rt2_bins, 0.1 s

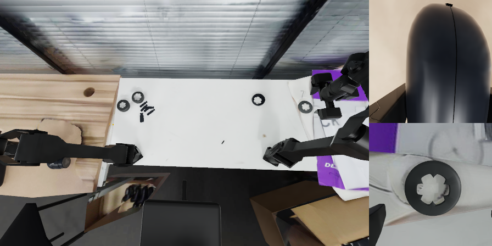R 227 -484 68, -1 -16 -99, -100 -1 1, 82. L 9 660 29, 0 -2 -100, 24 -97 2, 45. Camera -26 53 723, 24 4 -97, 1 -100 -3

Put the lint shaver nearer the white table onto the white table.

0 128 126 119 137 129 128 18 132 128 137 129 128 125 155
